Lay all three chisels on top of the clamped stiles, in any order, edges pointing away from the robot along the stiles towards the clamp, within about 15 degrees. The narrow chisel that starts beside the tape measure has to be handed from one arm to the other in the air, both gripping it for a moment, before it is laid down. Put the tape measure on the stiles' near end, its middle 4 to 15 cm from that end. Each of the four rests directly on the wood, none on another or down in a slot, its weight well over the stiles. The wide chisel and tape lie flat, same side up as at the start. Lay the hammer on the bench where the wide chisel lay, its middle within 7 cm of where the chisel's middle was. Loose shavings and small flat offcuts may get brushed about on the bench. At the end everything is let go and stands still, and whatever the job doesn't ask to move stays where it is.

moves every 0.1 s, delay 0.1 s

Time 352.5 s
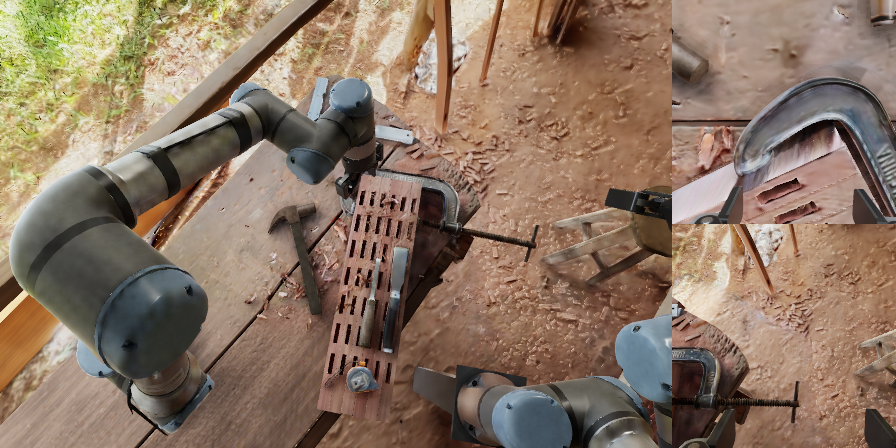C574 R619654305508589545598501482087 L512731347513598487563502578076

L436523601498491496500
L427525602499490495500
L439520580499492496500
L439520573499493497500
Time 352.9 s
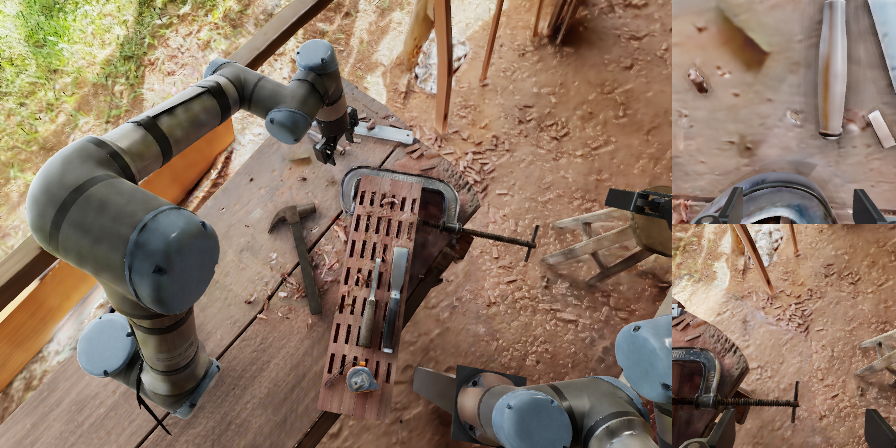C574 R619654305508589545598501482087 L497737372518597487557501582076

L452515555500495497500
L466511537500496498500
L478508522
L488505512
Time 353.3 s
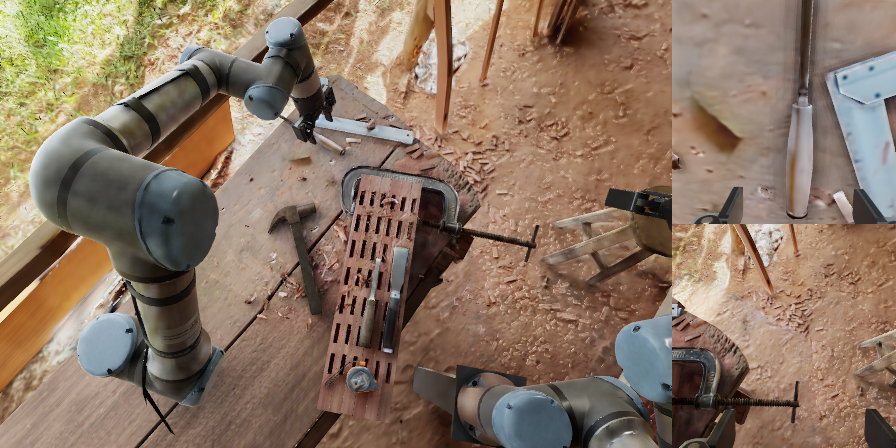C574 R619654305508589545598501482087 L487740384520597487553500585076

L494503506
L498502503
L499502501
hold
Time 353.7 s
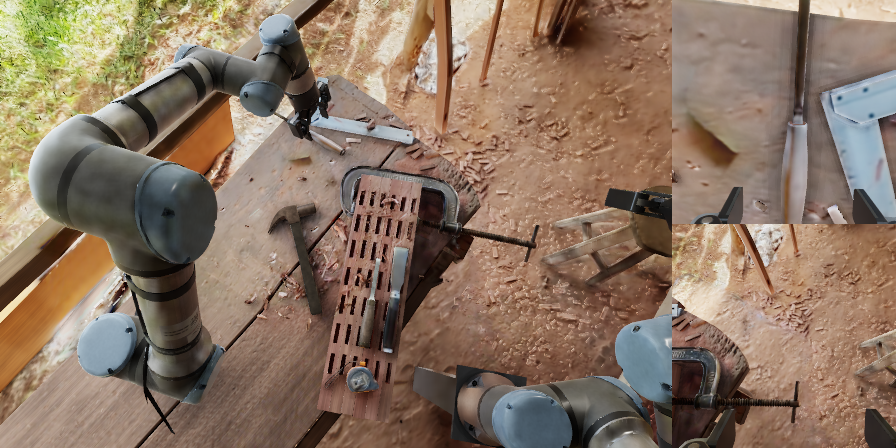C574 R619654305508589545598501482087 L486740386521597488552500585076

hold
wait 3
L502504499500501500464
L503507498500501500464
L504511497500501500464
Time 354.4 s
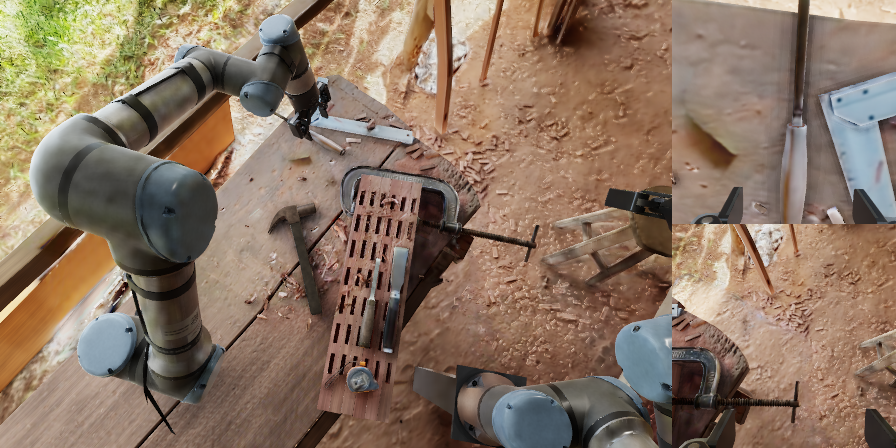C574 R619654305508589545598501482087 L486741386521597488553500585067

L505512496
L505513496499501500481
L504513496
L504513497
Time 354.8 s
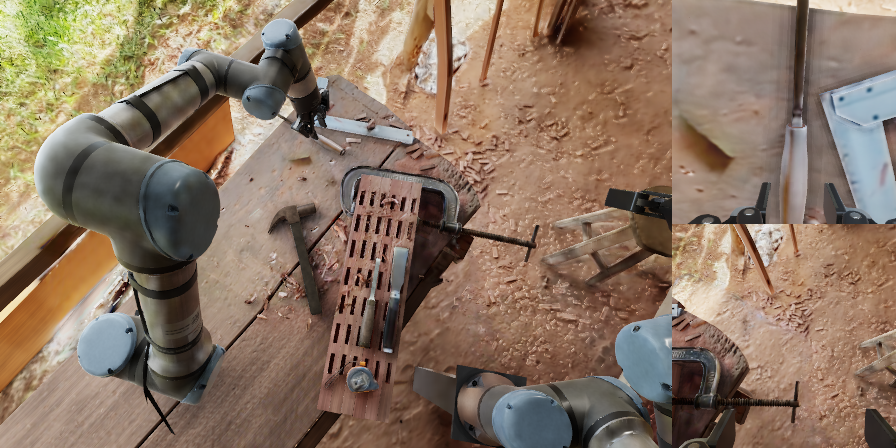C574 R619654305508589545598501482087 L487744385521597487553500585040

L503513497
L503511497
L502509498
L502508498
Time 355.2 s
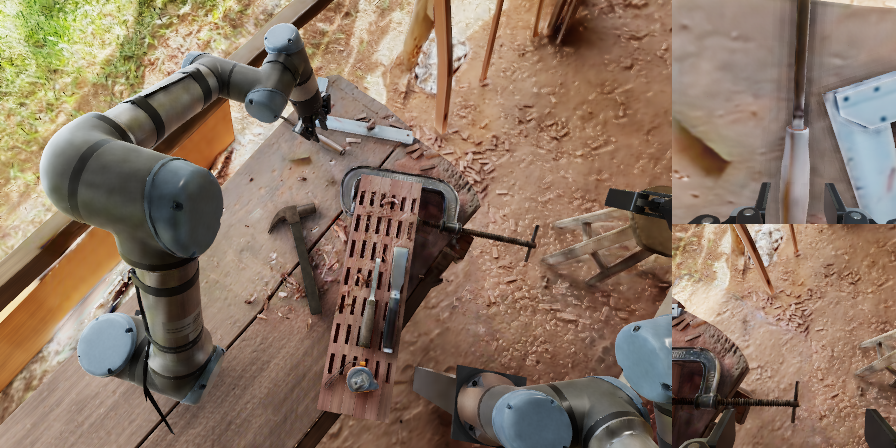C574 R619654305508589545598501482087 L487746385521597487553500585040

L501506499
L501506499
L501505499
L501505499
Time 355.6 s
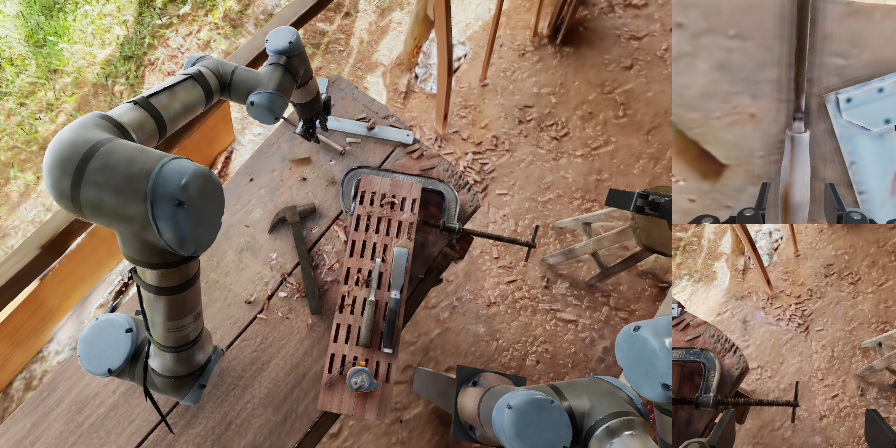C574 R619654305508589545598501482087 L487748385521597487553500585040

L500505498
L500505498
L500505498
L500505499
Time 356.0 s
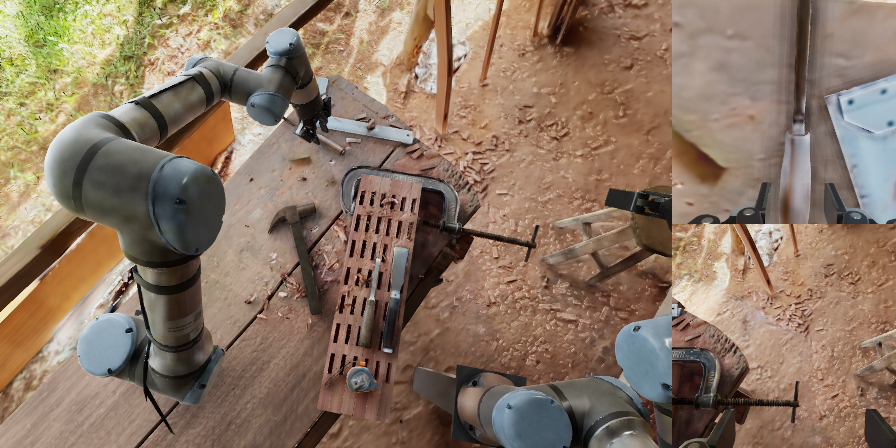C574 R619654305508589545598501482087 L487749385521597487553500585040

L500505499
L501505499
L501505499
L500505499
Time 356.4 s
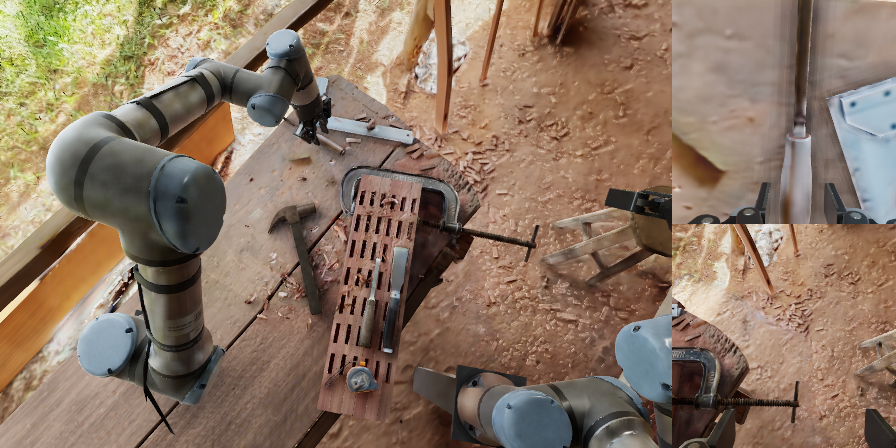C574 R619654305508589545598501482087 L487750385521597487553500585040

L500505499
L500505499
L500505499
L500505499
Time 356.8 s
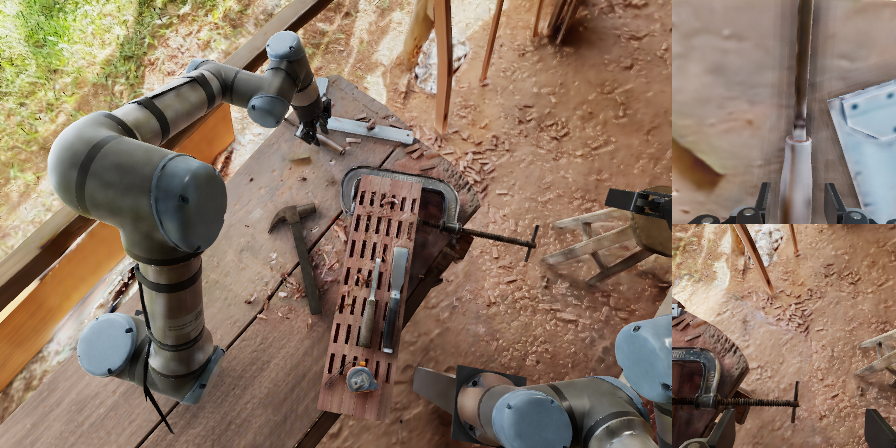C574 R619654305508589545598501482087 L487751385521597487553500585040

L500505499
L500505499
L500505499
L500504499
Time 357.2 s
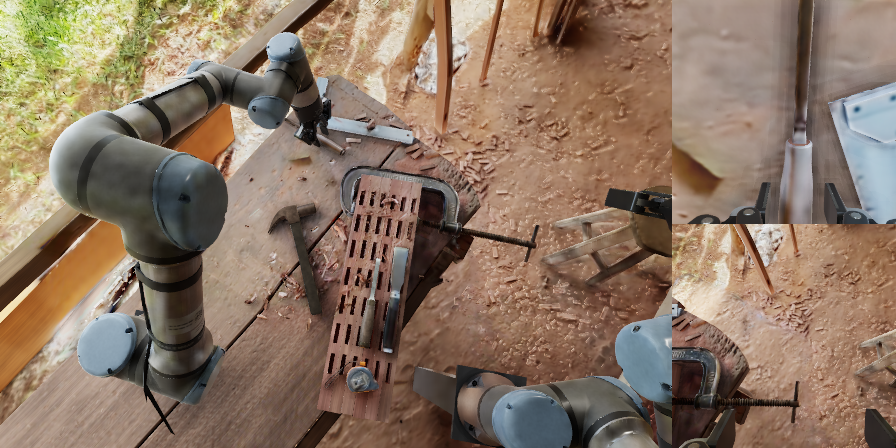C574 R619654305508589545598501482087 L487752385521597487553500585040

L500503499
L500502499
hold
hold
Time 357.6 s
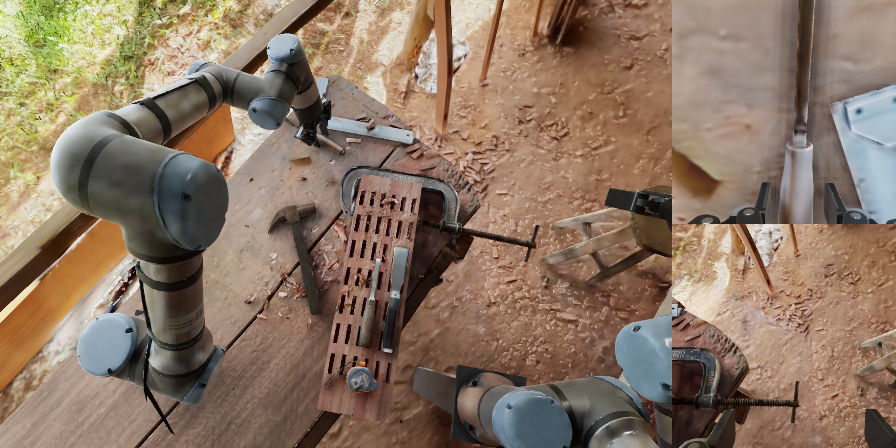C574 R619654305508589545598501482087 L487753384521597487553500585040

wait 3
L501500500500501500460
L501500500500501500460
L501499500500500500460
hold
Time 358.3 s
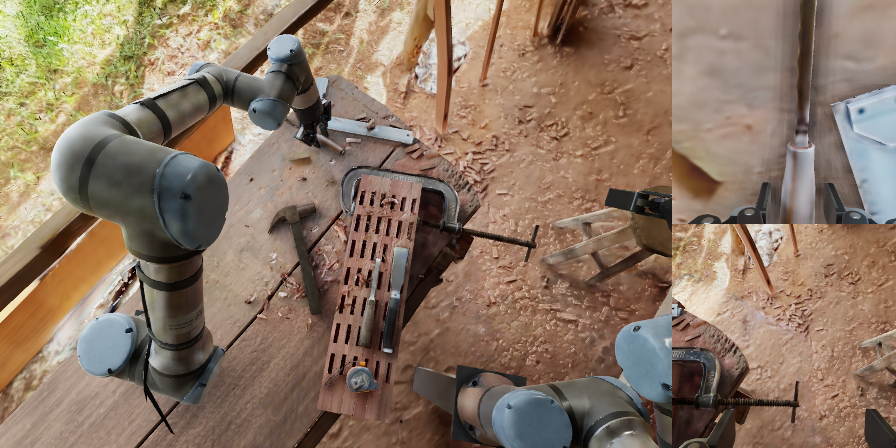C574 R619654305508589545598501482087 L487753384521597486554500584023

L500499501501500500475
L500498501501500500478
L500493501501500500478
L500488501501500500478
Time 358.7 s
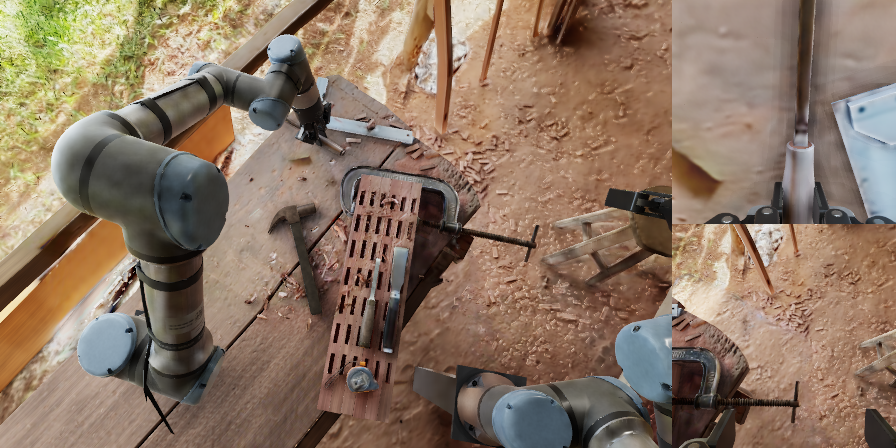C574 R619654305508589545598501482087 L488753384521597487554500584022

L500479500
L499472500
L502459487500508500490
L505449473500516500490
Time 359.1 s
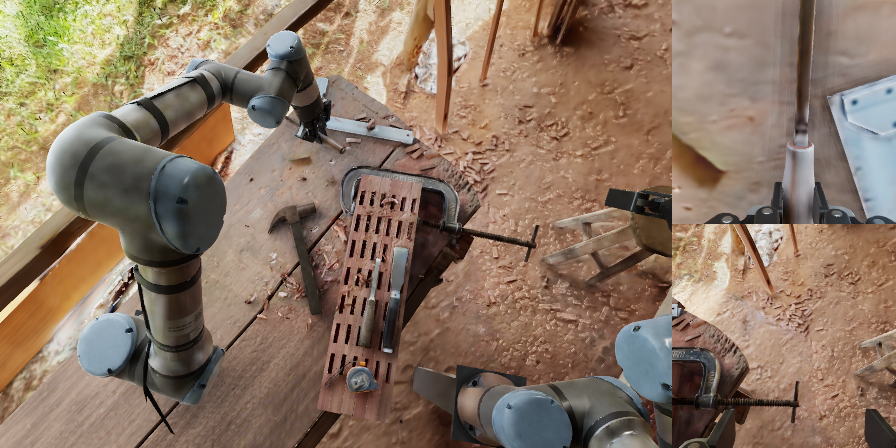C574 R619654305508589545598501482087 L488748384521597487554500584022

L507441460500524500490
L509436451500528500490
L507450460500523500490
L504465472500516500490
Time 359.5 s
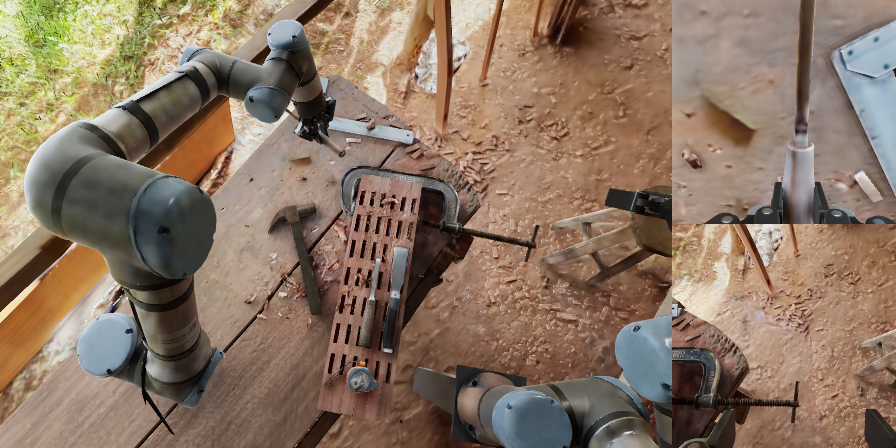C574 R619654305508589545598501482087 L489734375518597483569500572022

L502480484500509500490
L500490492500505500490
L500495496
L500497498
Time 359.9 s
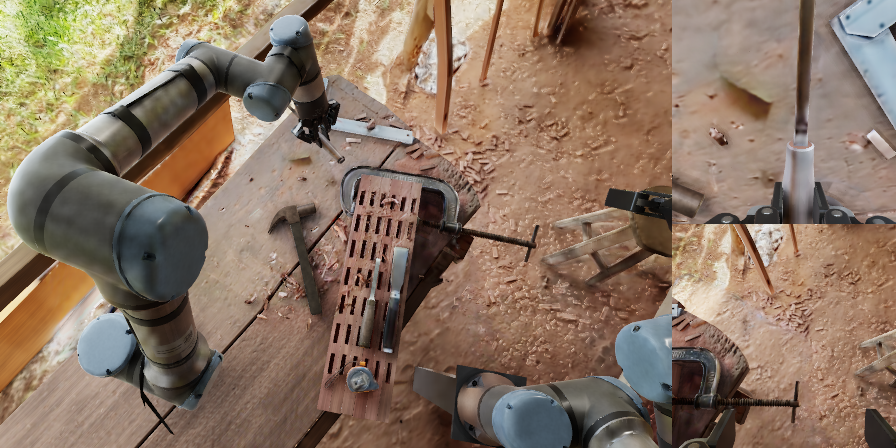C574 R619654305508589545598501482087 L490730371516597482575500566022

L500498499
hold
hold
hold
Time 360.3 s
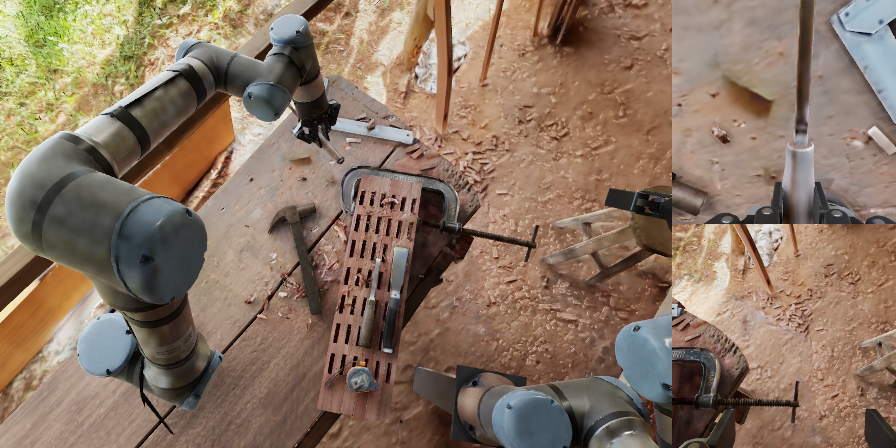C574 R619654305508589545598501482087 L490729370516597482575500566022

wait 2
R498501501
R492504503499500501500
R481508506498500502500
R469514510497500503500
R455520513495500503500
R441526514494500504500
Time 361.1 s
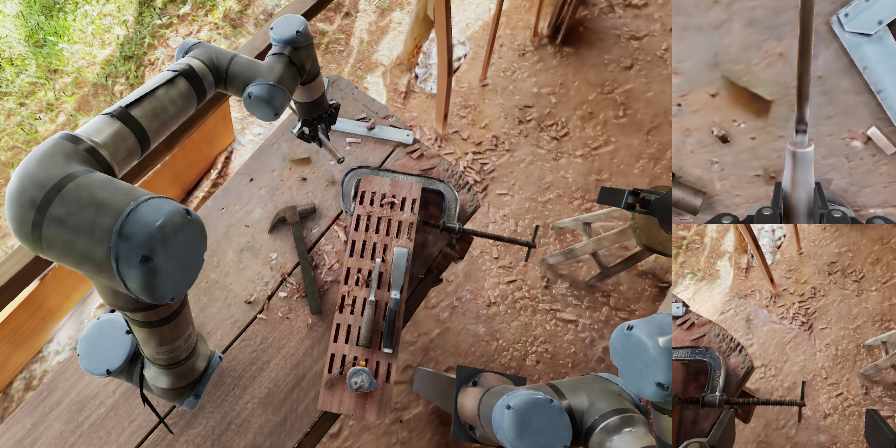C574 R614656307506590544598502482087 L490729371516597482575500566022

R427532513493500504500
R415536511492500504500
R404540506491500503500
R395543499491500502500
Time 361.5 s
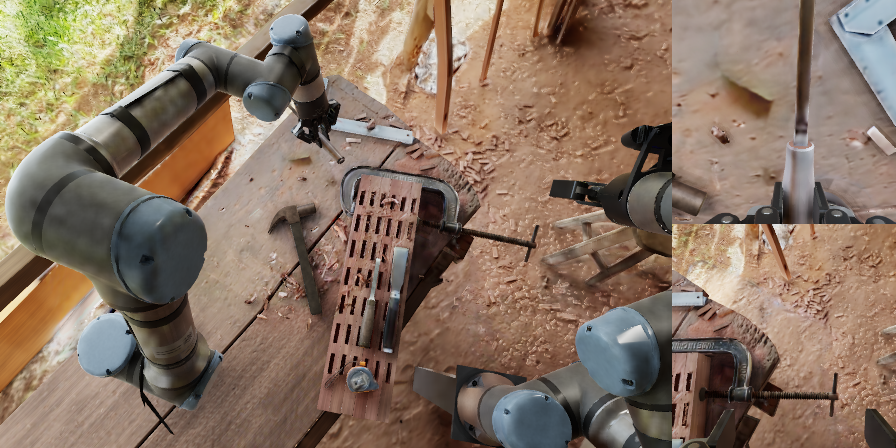C574 R593664311502593537598505482087 L490729371516597482575500566022

R388546490491500501500
R383548480492501499500
R381549469493501498500
R409538472495501498500
